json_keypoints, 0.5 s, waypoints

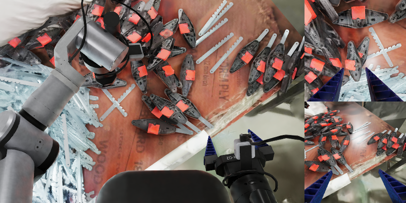R 253 -217 153, 82 12 -55, 14 -99 -1, 103. L 453 116 85, 7 2 -100, -97 -22 -7, 48. Camera 138 -14 1155, 21 -1 -98, -2 -100 0
{"right": {"points": [153.6, -231.8, 219.0, 244.0, -156.3, 153.1, 261.1, -278.5, 152.2]}, "left": {"points": [445.5, 113.9, 204.7, 420.5, 108.5, 82.6, 486.5, 123.5, 87.3]}}

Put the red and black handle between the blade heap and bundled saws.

{"left": {"points": [449.2, 112.4, 159.1, 428.4, 107.1, 36.4, 492.8, 124.3, 43.0]}}
